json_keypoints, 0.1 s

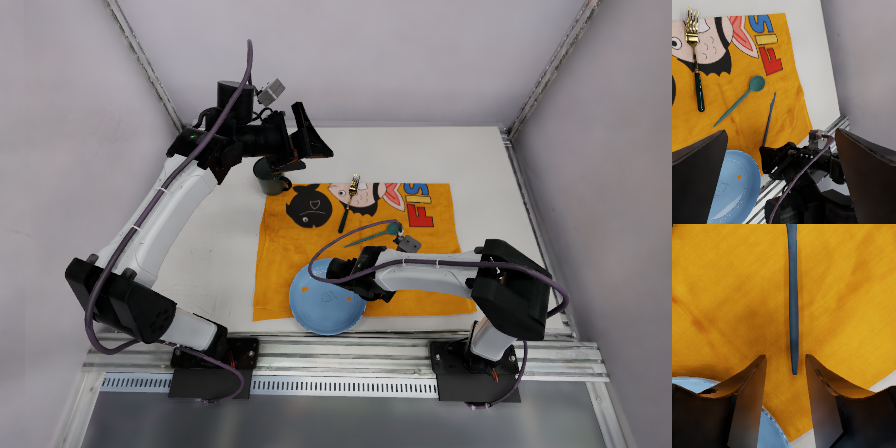R 177 -99 43, 50 -37 -78, -61 -79 -2, 34. L 349 75 319, 51 -70 -50, -23 -67 70, 89. Camera -111 16 850, 49 1 -87, 2 -100 0
{"right": {"points": [116.6, -54.5, 136.6, 193.3, -77.6, 43.3, 160.6, -120.1, 42.4]}, "left": {"points": [287.0, 158.3, 379.5, 336.2, 38.1, 357.6, 360.9, 111.3, 281.0]}}

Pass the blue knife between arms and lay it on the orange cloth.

{"right": {"points": [115.4, -57.5, 134.8, 193.5, -84.7, 43.9, 161.4, -126.5, 44.2]}, "left": {"points": [287.0, 158.3, 379.5, 336.2, 38.1, 357.6, 360.9, 111.3, 281.1]}}
